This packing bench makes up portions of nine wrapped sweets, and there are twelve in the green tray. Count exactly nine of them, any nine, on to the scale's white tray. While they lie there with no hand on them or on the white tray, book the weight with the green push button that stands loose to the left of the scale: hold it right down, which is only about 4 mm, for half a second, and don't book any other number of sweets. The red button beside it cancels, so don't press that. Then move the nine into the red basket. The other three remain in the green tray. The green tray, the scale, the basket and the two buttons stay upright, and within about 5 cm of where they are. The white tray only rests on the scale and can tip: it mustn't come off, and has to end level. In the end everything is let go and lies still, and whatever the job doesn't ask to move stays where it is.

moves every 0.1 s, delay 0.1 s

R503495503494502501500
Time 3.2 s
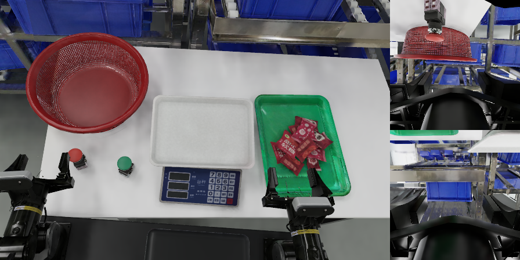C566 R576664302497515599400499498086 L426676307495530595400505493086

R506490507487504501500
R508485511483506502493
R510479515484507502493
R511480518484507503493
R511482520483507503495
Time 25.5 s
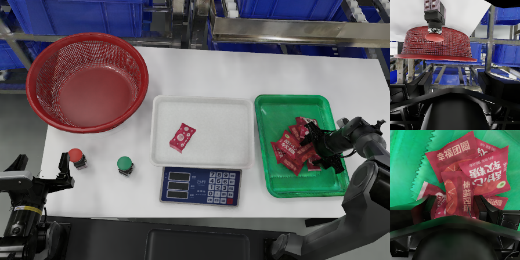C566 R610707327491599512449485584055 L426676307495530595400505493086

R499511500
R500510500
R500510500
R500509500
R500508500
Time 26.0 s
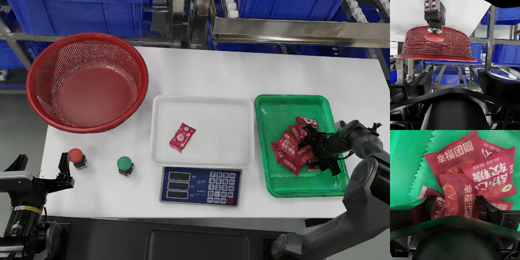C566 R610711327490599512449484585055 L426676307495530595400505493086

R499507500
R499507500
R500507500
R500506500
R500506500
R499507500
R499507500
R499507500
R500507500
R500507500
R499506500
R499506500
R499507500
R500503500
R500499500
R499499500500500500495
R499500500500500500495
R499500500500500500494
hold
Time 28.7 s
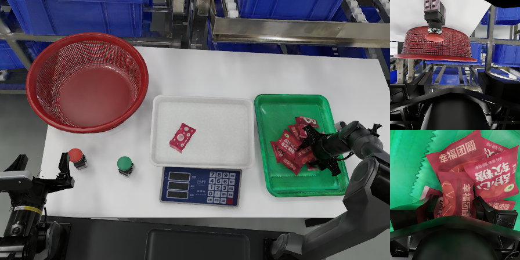C566 R611711327491599513450484585048 L426676307495530595400505493086

R500506500
R500506500
R500506500500500500495
R500506500500500500495
R500505500500500500492
R499505500500500500492
R499505500500500500492
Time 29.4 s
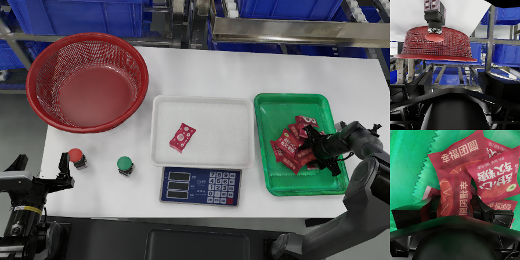C566 R611711327491599513450484585040 L426676307495530595400505493086

R499505500499500500492
R499505500499500500495
R499505500500500500495
R499497500500500500506
R499488500
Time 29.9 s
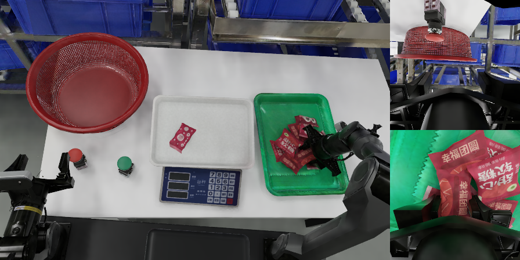C566 R611711327491599513450484585038 L426676307495530595400505493086

R499472500498500499500
R499457500496500497500
R500447499494499495500
R501444498494499493500
R501445497493500493500
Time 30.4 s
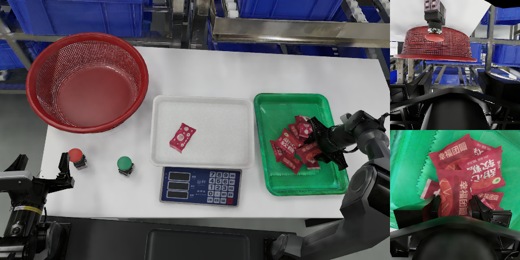C566 R610699328493599510450488586038 L426676307495530595400505493086

R502446496493500493500
R502463496495501495500
R502479495497501497500
R502491496
R503494497
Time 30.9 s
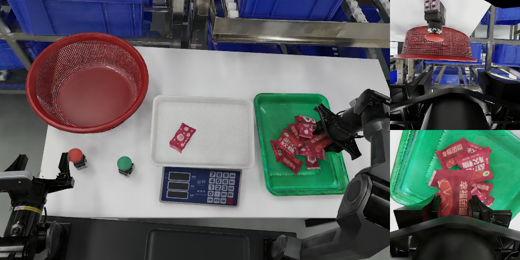C566 R610685328498600504449495586038 L426676307495530595400505493086

R503494498
R503494498
R503496498
R502497499
R501498499
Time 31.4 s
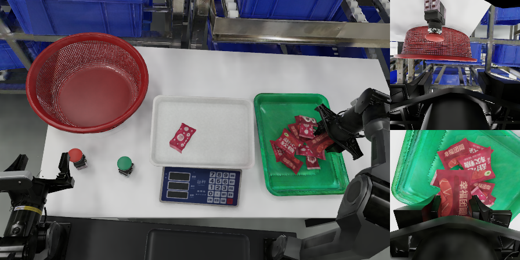C566 R610683328499600503449497586038 L426676307495530595400505493086

hold
hold
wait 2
R490500502500492500500
R479500504501484499500
R472500506502477499500
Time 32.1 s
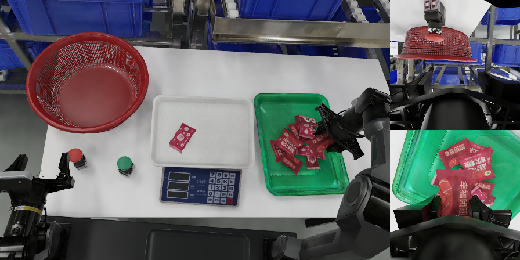C566 R609683328500600504446497584038 L426676307495530595400505493086

R469502506502475499500
R469503506501475499500
R468503507502475499500
R468503508503475499500
R468502508503475499500
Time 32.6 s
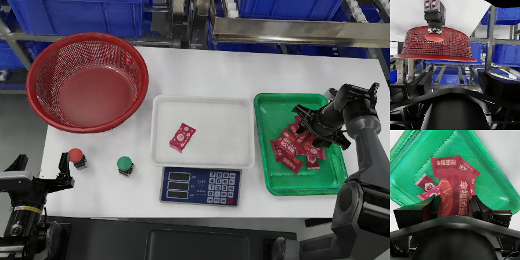C566 R597682330500600504421497562038 L426676307495530595400505493086

R468502508503475499500
R468503508503475499500
R467503508503475499500
R467503508503476500500
R467503509502476500500
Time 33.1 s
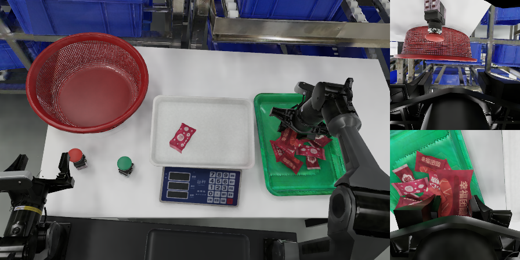C566 R584682333500600507405498530038 L426676307495530595400505493086

R467502509503475500500
R467502510503475500500
R467503511503475500500
R466503512503476500500
R465504512502476500500
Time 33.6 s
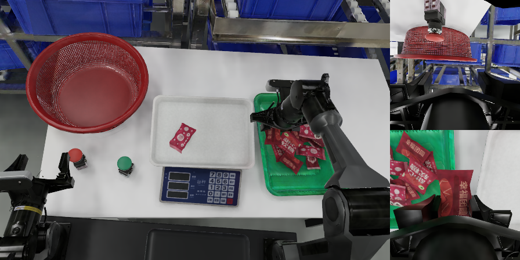C566 R571681336500600509400500496038 L426676307495530595400505493086

R465504512502476500500
R465503511502476500500
R465503510502476501500
R465503509502475501500
R465503509502475501500
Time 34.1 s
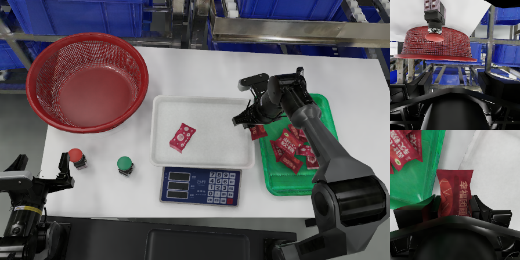C566 R558682340498599510407502462038 L426676307495530595400505493086

R465503509502475500500
R465502509502476500500
R465502508502476501500
R465502507501476501500
R465502506501476501500
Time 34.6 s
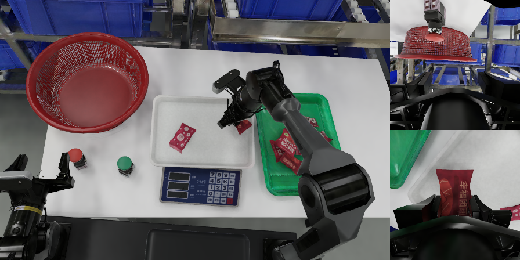C566 R545682343496599512426505433038 L426676307495530595400505493086

R465503506501475500500
R466504505500477500500
R475503504500483501500
R483508502498489501500
R488512501497493500500
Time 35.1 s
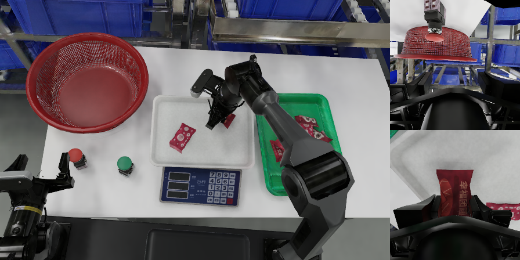C566 R533684346494599510450506414038 L426676307495530595400505493086

R490513501497495500500
R490511500497495500500
R491509500497496501500
R492507500498496501500
R494504500499497501500
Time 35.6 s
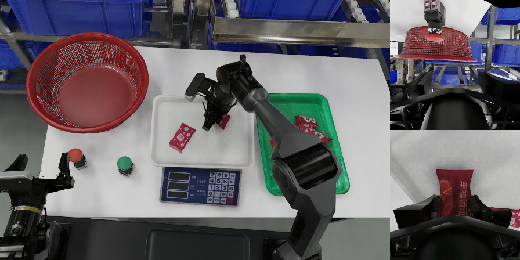C566 R531689347496600506455503411038 L426676307495530595400505493086

R495500499
R495498499
R496498499
R496498499
R496498499
R497498499
R497501500499500502500
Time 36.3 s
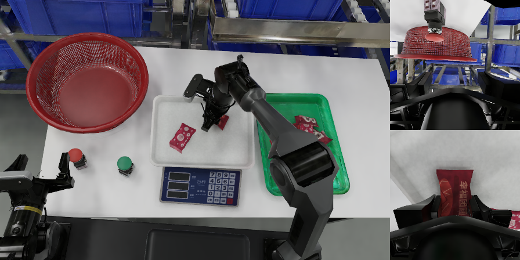C566 R531690347496600505457503410038 L426676307495530595400505493086

R498504500498500501500
R499506500
R501506500499501500520
R501504500499501500520
R501502500499501500511
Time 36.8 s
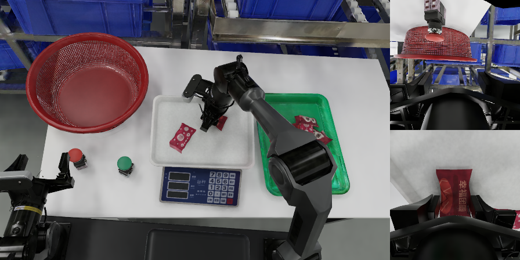C566 R530691347495600504457501410050 L426676307495530595400505493086

R501502500
R501502500
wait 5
R505481499504504502500
R510462498508508504500
R518465496507515504505
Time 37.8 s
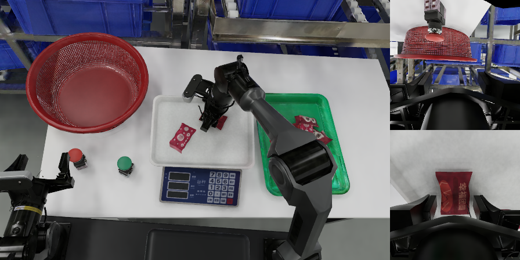C566 R530690347494600505455502411056 L426676307495530595400505493086

R525475496504521503505
R529491495500524502506
R531499495499525501500
R531501496499525501500
R530500497500525501500
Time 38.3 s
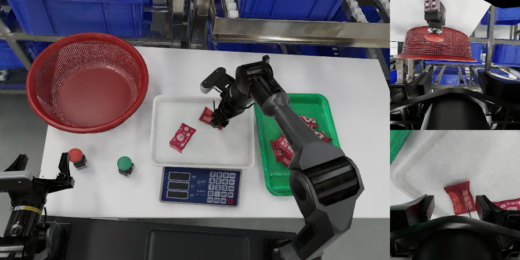C566 R540682344493599509430501428063 L426676307495530595400505493086

R529499499500524501506
R530500500501524500506
R530500500501524500506
R531501499500525500500
R531501499500525500500
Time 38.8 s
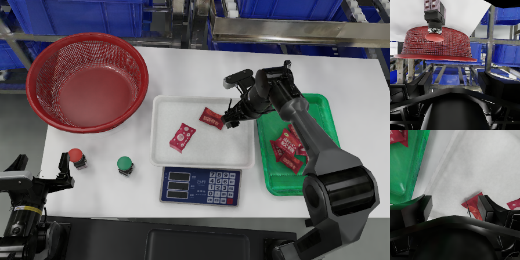C566 R551681341494600508410498457071 L426676307495530595400505493086

R531502499500524500500
R531502499500524500506
R531502498500524500506
R532503498500524499506
R532503498499524499500
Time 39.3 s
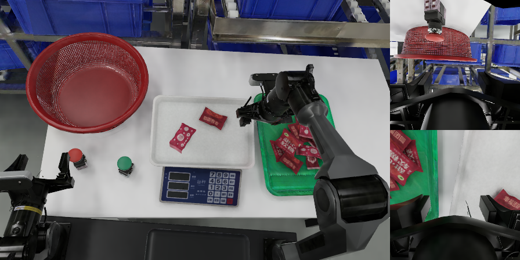C566 R563681339495600507400496492077 L426676307495530595400505493086

R532505498499524499500
R533507497499524499500
R534511496498524499505
R536514496498524499505
R537520497498523499500
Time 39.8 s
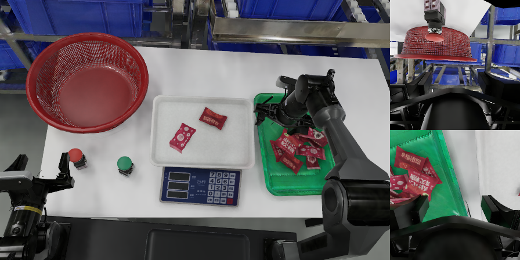C566 R577683336497600505405495531083 L426676307495530595400505493086

R537526497497522499500
R535532497497520499500
R533538497496517499500
R530542497496514498500
R527542498496512498500
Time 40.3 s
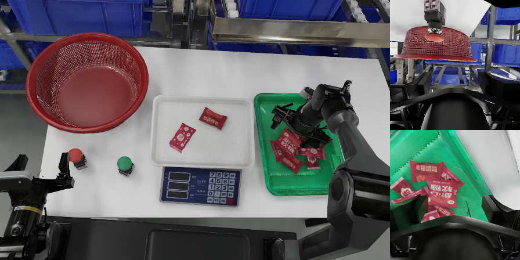C566 R589692334497600503417496555084 L426676307495530595400505493086

R519531498497508498500
R513529499498504498500
R508528499
R507529498499500498500
R506526497
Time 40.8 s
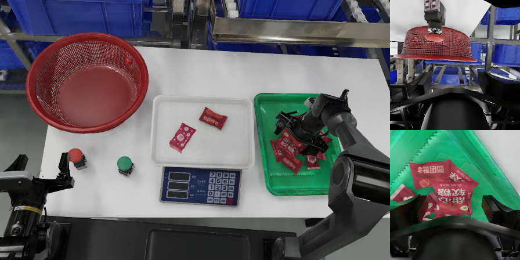C566 R594703334497600501423497564084 L426676307495530595400505493086

R505518498
R504511498
R504508498
R504507497
R504507497
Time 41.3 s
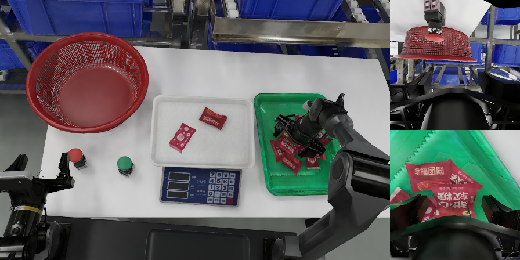C566 R595706334497600501424497565084 L426676307495530595400505493086

R504507497
R503510498
R502511499
R501511499
R500510499
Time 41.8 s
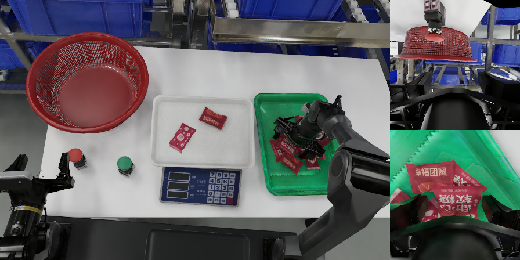C566 R595709333498600500423499564084 L426676307495530595400505493086

R500509500
R500509500
R500508500
R500505500
R500502500
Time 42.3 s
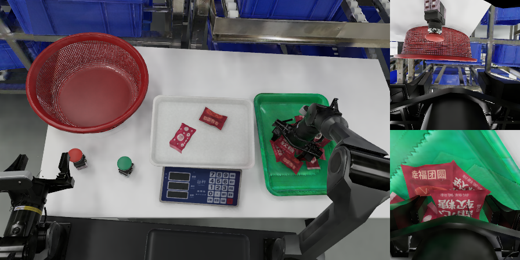C566 R595713333498600500423499564084 L426676307495530595400505493086

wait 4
R500499499
R500499499500501500495
R500499500500501500495
R500499500500500500492
R499499500500500500492
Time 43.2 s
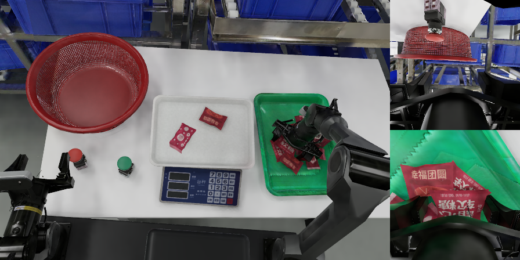C566 R596713333499600500423499564080 L426676307495530595400505493086

R499499500500500500492
R499500500500500500492
R498500500500500501492
R498500500499500501492
R498501500499500501492
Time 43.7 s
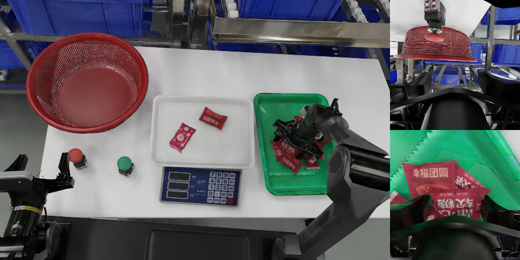C566 R596713333499600500423499564069 L426676307495530595400505493086

R499501500499500500492
R500501499499500500492
R500501499499500500492
R500502499499500500492
R500502499499500500492
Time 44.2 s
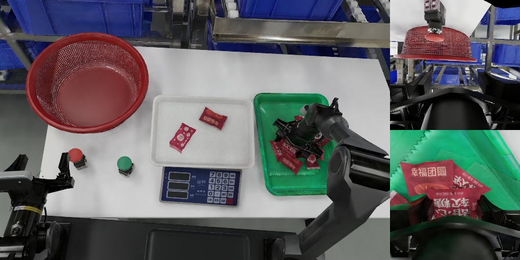C566 R596713334499600501424499564060 L426676307495530595400505493086

R500501499500500500495
R500501499500500500506
R500494499
R500486499
R500471499
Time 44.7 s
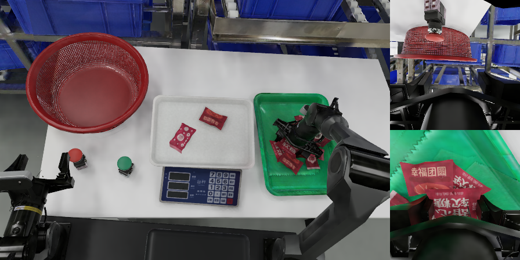C566 R596712333499600500424499564060 L426676307495530595400505493086

R500455499502500500500
R500441501504500499500
R501434503506500499500
R501433502506500499500
R501433500505500499500
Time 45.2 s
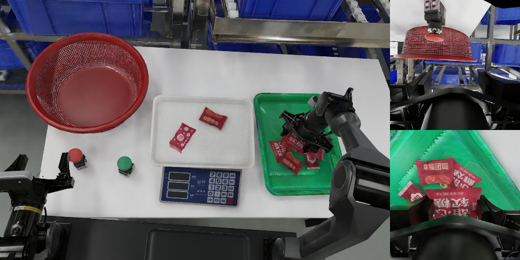C566 R595696333499600501423499564060 L426676307495530595400505493086

R501453500504500499500
R501473500503500499500
R501487500
R501491501
R501491502503500499500
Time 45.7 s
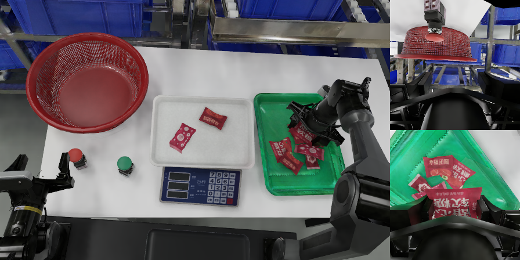C566 R595684333499600502423498564060 L426676307495530595400505493086

R501491502503500499500
R501492502
R501495502
R501497501
hold
